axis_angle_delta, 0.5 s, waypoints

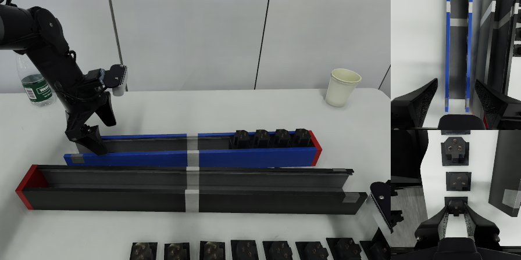R 199 -308 24, 0 17 -98, 100 0 0, 32. L 416 176 80, 0 -28 -96, -100 -2 0, 82. Camera 8 -5 435, 76 -1 -65, -1 -100 0

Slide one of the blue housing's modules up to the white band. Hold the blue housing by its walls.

right position: -0.1 0.2 -0.4; rotation: -0.02 0.72 0.69 0.1; gripper: 5.2
left position: 0.1 -0.1 -0.1; rotation: 0.12 0.87 0.47 0.5
